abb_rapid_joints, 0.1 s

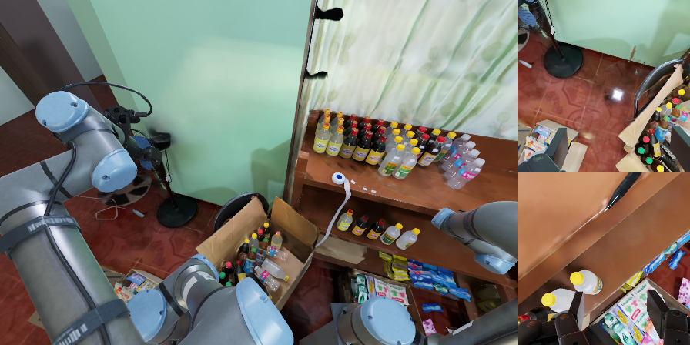R joints -139 -112 -118 -10 96 8, 336 -869 414, 41 -31 -86, -79 -59 -16, 57. L joints -45 -54 -111 -84 70 40, 376 395 746, 48 0 -88, 2 -100 1, 88. Camera -109 41 1237, 68 -1 -74, 1 -100 3
T_ROB_R: MoveAbsJ [-138.6,-111.6,-118.4,-9.8,96.0,7.6], vmax, fine, tool0;
T_ROB_R: g_MoveTo 57.1;
T_ROB_L: MoveAbsJ [-44.7,-53.9,-110.9,-84.0,70.3,39.6], vmax, fine, tool0;
T_ROB_L: g_MoveTo 87.6;

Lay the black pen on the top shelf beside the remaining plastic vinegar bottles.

T_ROB_R: MoveAbsJ [-139.0,-107.7,-104.5,-36.6,92.2,18.0], vmax, fine, tool0;
T_ROB_R: g_MoveTo 50.5;
